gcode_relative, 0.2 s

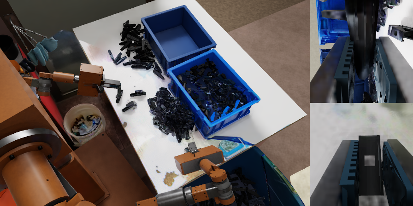R 440 -279 23, 22 54 -81, 93 -37 0, 13. L 374 127 109, 78 -54 -32, -30 13 -95, 11. Camera 113 -465 988, 32 40 -86, 78 -63 0

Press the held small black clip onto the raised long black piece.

T1 G91 G1 X0.0 Y0.4 Z0.0 A0.0 B0.0 C0.1 S6.4
T2 G91 G1 X0.0 Y0.0 Z0.0 A0.0 B0.0 C0.0 S0.0
